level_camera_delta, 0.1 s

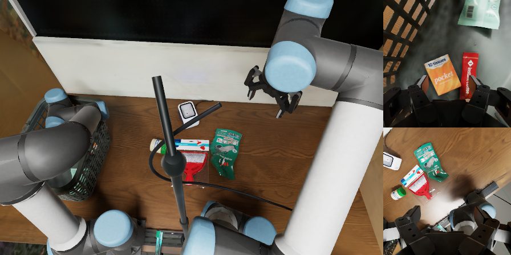R 210 505 412, 0 100 0, 72 0 -69, 85. L -507 984 573, 7 99 -15, -92 1 -40, 65. Camera 1081, 1 83 55, 100 -1 0

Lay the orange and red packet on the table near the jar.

R500500500 L503491503489476491505
